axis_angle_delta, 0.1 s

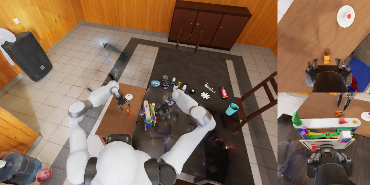R 526 -245 65, -6 50 -86, 99 12 0, 36. L 589 35 48, -11 -34 -93, 46 -85 26, 64. Camera -119 -62 1162, 63 -1 -77, 1 -100 2

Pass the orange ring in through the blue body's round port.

right rotation: -0.92 -0.31 -0.24 0.1; gripper: 0.0
left position: 0.1 0.0 0.0; rotation: 0.48 -0.49 0.72 0.4; gripper: 6.2
